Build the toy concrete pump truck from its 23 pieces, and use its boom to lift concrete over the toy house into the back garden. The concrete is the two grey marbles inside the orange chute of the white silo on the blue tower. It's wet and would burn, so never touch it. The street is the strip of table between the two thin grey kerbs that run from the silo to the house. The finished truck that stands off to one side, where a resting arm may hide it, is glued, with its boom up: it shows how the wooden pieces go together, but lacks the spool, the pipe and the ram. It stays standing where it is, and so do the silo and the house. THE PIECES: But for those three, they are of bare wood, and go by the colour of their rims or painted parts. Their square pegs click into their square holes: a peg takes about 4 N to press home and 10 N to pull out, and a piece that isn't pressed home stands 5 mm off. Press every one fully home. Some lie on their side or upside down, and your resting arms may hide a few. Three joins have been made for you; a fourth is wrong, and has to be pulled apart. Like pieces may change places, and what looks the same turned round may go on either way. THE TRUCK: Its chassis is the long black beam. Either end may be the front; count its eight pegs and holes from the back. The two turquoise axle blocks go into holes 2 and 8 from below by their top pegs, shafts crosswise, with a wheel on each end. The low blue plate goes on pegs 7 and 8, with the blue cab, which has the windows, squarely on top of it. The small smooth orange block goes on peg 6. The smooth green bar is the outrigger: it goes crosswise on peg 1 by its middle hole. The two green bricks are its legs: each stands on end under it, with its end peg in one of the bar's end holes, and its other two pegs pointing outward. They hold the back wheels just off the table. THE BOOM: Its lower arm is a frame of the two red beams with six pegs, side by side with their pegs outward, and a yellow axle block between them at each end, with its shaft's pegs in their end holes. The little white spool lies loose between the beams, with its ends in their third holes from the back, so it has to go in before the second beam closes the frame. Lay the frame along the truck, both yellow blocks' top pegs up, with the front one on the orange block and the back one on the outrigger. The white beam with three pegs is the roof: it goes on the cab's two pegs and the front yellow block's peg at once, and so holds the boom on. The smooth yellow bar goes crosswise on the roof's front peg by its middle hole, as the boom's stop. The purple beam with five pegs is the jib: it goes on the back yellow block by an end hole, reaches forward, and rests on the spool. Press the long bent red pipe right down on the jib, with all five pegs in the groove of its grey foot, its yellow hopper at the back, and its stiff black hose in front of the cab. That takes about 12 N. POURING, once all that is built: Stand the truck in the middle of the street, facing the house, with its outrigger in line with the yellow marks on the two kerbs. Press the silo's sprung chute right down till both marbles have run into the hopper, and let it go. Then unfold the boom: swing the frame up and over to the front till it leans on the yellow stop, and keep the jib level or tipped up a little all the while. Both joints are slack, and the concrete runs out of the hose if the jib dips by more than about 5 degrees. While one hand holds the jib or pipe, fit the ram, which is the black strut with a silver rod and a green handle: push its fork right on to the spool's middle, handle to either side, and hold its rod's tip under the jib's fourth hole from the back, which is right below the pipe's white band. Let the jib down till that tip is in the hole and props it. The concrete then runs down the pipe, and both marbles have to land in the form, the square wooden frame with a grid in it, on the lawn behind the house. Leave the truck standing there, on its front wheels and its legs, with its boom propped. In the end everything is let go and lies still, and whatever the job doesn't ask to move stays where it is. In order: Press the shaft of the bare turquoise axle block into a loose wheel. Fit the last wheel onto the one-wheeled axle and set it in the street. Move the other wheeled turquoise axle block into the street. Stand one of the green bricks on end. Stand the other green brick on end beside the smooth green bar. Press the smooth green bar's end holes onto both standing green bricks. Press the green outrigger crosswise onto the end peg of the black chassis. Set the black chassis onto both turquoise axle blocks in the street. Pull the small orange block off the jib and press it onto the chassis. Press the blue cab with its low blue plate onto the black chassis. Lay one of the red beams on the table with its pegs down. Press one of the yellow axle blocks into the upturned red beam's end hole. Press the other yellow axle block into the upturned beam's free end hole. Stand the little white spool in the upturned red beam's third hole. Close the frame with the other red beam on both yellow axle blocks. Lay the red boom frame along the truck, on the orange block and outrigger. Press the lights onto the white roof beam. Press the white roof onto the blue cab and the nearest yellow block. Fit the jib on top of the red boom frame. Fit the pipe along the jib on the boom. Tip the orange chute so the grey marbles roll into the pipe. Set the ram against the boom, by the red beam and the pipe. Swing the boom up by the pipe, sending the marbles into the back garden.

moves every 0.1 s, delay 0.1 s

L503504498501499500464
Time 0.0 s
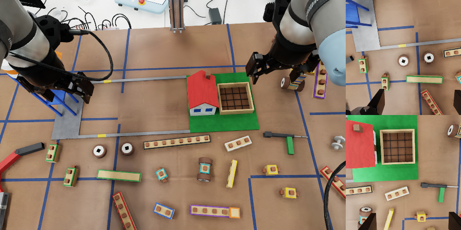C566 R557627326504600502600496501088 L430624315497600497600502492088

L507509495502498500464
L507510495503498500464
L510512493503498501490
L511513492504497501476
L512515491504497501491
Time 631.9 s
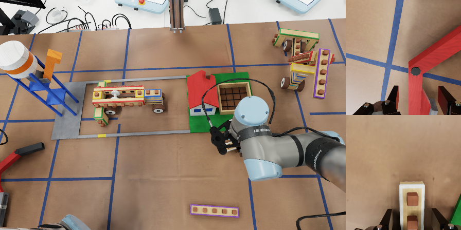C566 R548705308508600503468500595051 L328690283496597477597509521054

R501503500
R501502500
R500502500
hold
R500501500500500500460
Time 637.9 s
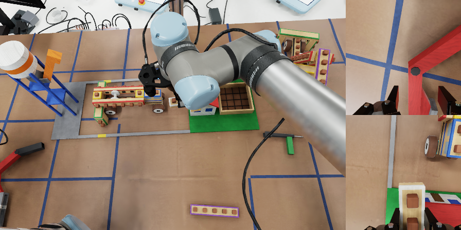C566 R499665335507600501488500599031 L328690283496597477597509521054

R479500511
R478501511500502501490
R477501511
R477501512
R477501512500502500490
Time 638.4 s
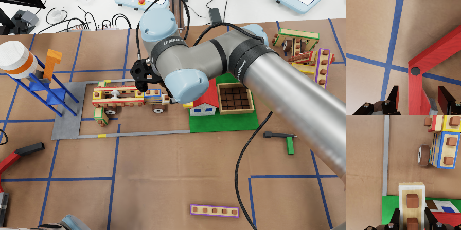C566 R493666338507600501489500599031 L328690283496597477597509521054

R482500509
R482501509
R482503509500502500490
R481504510
R479505511
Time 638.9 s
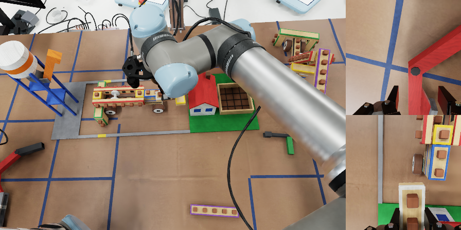C566 R487666341507600500491500600031 L328690283496597477597509521054

R478505511500502500490
R478505511
R477506511
R478506511500502501490
R482504508
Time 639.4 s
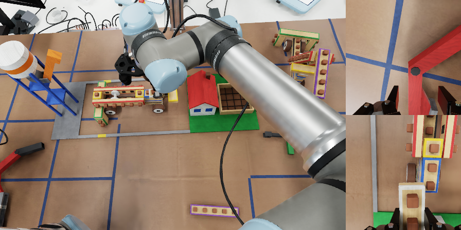C566 R481668345507600500493500600031 L328690283496597477597509521054

R483504508
R484504508
R484505508500501500490
R484505508
R485505507
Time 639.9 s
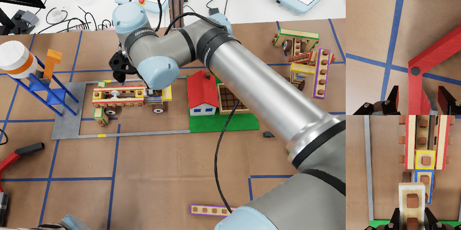C566 R477669348506600500494500600031 L328690283496597477597509521054

R486505507500502500490
R487504506
R488504506
R489503505
R490503505
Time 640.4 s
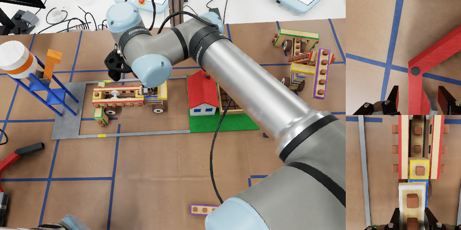C566 R473671350506600500496500600031 L328690283496597477597509521054

R491503504
R491503504
R492502504
R493502503
R494501503
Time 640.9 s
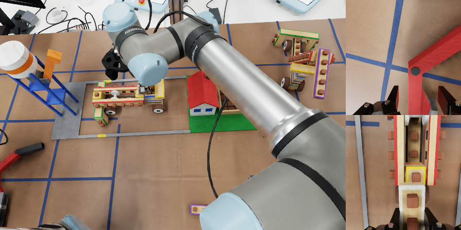C566 R470672351506600500496500600031 L328690283496597477597509521054

R494501502
R495501502500501500490
R495501502
R495501502
R495501502
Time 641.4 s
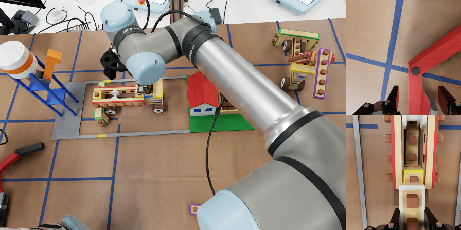C566 R469672352507600500497500600031 L328690283496597477597509521054

R495501502
R495501502
R495501502
R495501502
R495501502
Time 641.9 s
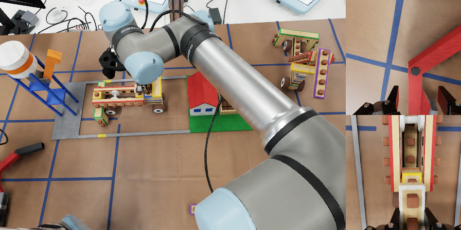C566 R468672352507600500497500600031 L328690283496597477597509521054

R495501502
R496501501
R497501501
R498501500
hold
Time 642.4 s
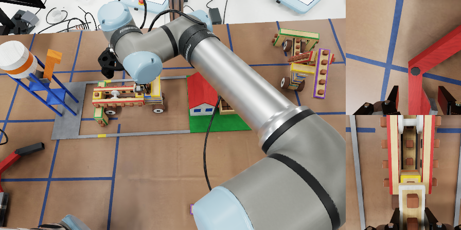C566 R467673353507600500497500600031 L328690283496597477597509521054

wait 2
R499501500
R499503500
R500505500501500501490
R500508500
R501508499
R501507500
R501506500
R501504500
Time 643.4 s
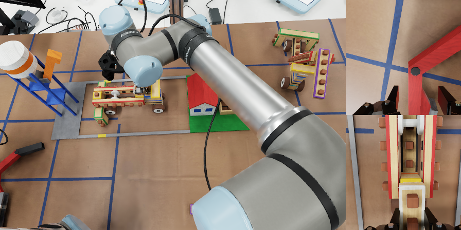C566 R466675353506600501497500600031 L328690283496597477597509521054

R501504500
R501504500
R501504499
R502505499
R502506499
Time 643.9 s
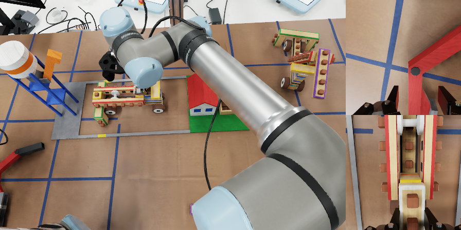C566 R466676353506600501497499600031 L328690283496597477597509521054

R501506499
R501506500
R501506500
R501506500
R501505499
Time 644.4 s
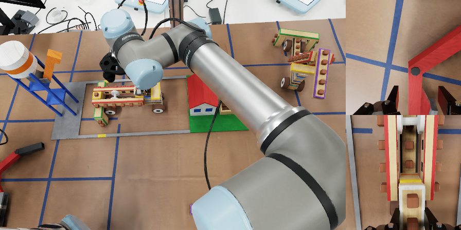C566 R466677353506600501497499600031 L328690283496597477597509521054

R501505499
R501505499
R501505499
R501505499
R501505499
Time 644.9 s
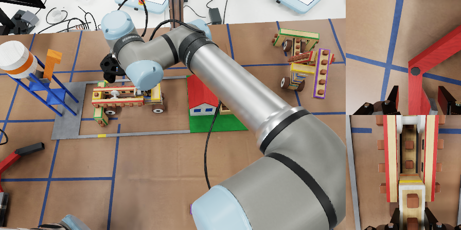C566 R466678353506600501497499600031 L328690283496597477597509521054

R501506499
R502507499
R502507499
R502507499
R502507499
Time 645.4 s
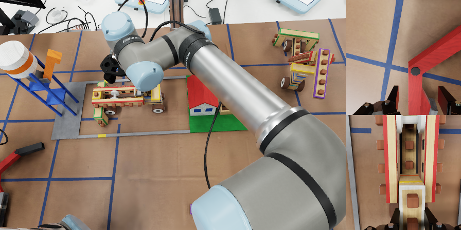C566 R466679353505600501497499600031 L328690283496597477597509521054

R502506499
R502505499
R502504499
R502504499
R502504499
R502504499
R502504499
R502504499
R502505499
R502505499
R502505499
R502506499
R502506499
R502505499
R502505499
R502505499
R503505499
R503505499
R503505499
R502505499
R502505499499500499516
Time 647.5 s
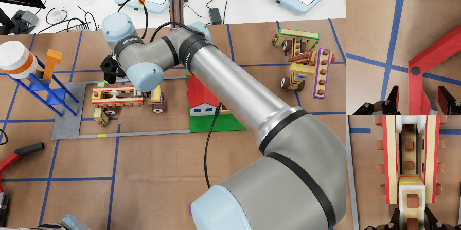C566 R466680353505600502497499600031 L328690283496597477597509521054

R502505499499500499516
R502505499499500499516
R503505499499500499516
R503505499499500499513
R502501499
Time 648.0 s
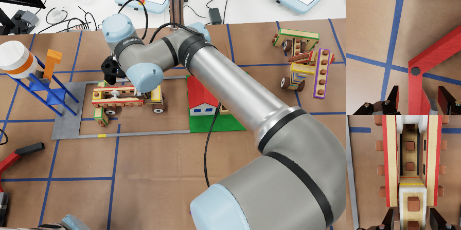C566 R466681353506600501497499600047 L328690283496597477597509521054

R502501500
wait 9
R499494500
R499489500
R499478498
R499468497501499501500
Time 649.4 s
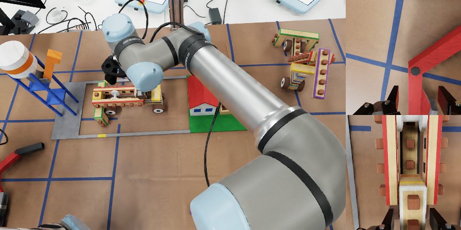C566 R467681353506600500497500600047 L328690283496597477597509521054

R501468492501495501504
R504473488502491501500
R505479484502488500500
R508487481502485500500
R509492479503484500500
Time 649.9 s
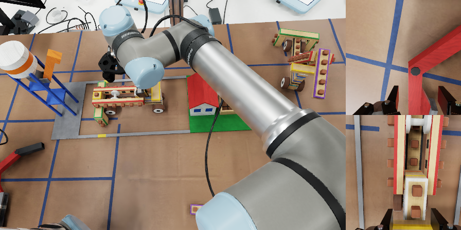C566 R467673351506600502491499600050 L328690283496597477597509521054

R510495478503483500500
R510497478503483500500
R510498478503483500500
R511498478502483500500
R511498477502483500500
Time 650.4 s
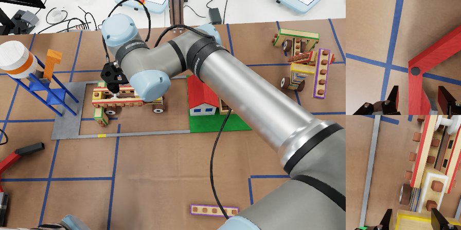C566 R470672345505600506474496597051 L328690283496597477597509521054

R510499478502483500500
R510499478503483500500
R510499478503483500500
R511499477503482500500
R511499478503483500500
